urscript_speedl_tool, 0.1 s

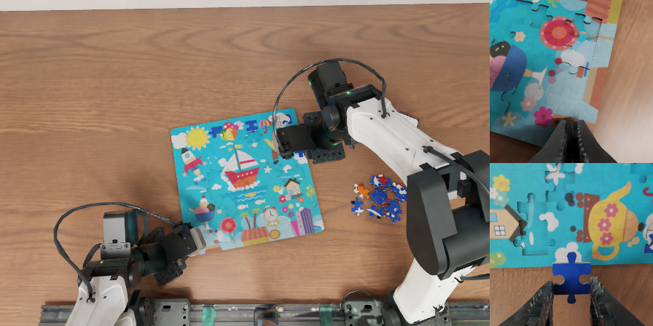R 125 822 317, -21 98 7, -19 -11 98, 26. L -127 869 111, 59 75 28, 44 -1 -90, 0. Camera 890, -1 95 33, 100 2 0

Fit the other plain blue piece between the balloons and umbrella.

speedl(in_tool([0.073, 0.064, 0.030, 0.00, 0.00, 0.00]), a=5) # right
rq_move(194) # right
speedl(in_tool([0.000, 0.000, 0.000, 0.00, 0.00, 0.00]), a=5) # left
rq_move(255) # left
